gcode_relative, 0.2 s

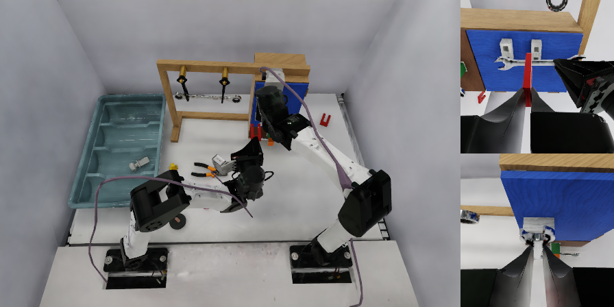R 428 -127 284, 92 -3 -39, -3 -100 2, 12. L 331 -89 223, 99 11 0, 0 3 100, 8. Camera -167 10 942, 53 -2 -85, -2 -100 1

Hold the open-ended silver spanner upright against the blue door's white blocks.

T1 G91 G1 X0.1 Y0.3 Z0.3 A0.0 B0.0 C0.0 S0.0
T2 G91 G1 X0.0 Y0.0 Z0.0 A0.0 B0.0 C0.0 S0.0
